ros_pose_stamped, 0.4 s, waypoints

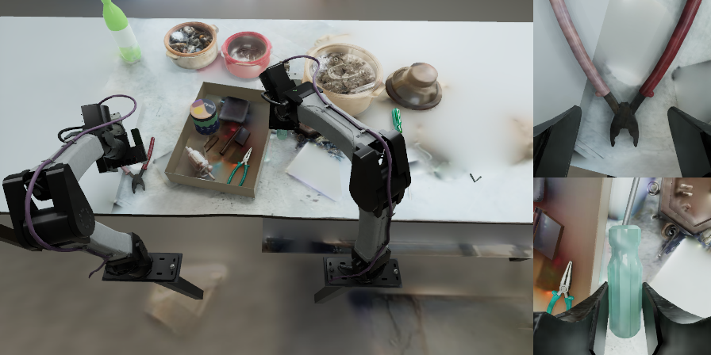R 401 -80 136, 58 2 -82, -2 -100 -4, 31. L 303 397 57, 43 16 -89, 33 -94 -1, 86. Camera -150 -46 845, 46 1 -89, 2 -100 0
right_pose: {position: {x: 0.4010, y: -0.0797, z: 0.1364}, orientation: {x: -0.953, y: 0.017, z: -0.303, w: 0.018}}
right_gripper: {position: 0.0309}
left_pose: {position: {x: 0.3028, y: 0.3966, z: 0.0566}, orientation: {x: -0.957, y: -0.164, z: -0.233, w: 0.043}}
left_gripper: {position: 0.0859}

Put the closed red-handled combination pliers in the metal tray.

right_pose: {position: {x: 0.4165, y: 0.0025, z: 0.1442}, orientation: {x: -0.949, y: 0.026, z: -0.315, w: -0.007}}
right_gripper: {position: 0.0000}
left_pose: {position: {x: 0.3084, y: 0.3977, z: 0.0209}, orientation: {x: -0.954, y: -0.171, z: -0.243, w: 0.042}}
left_gripper: {position: 0.0867}
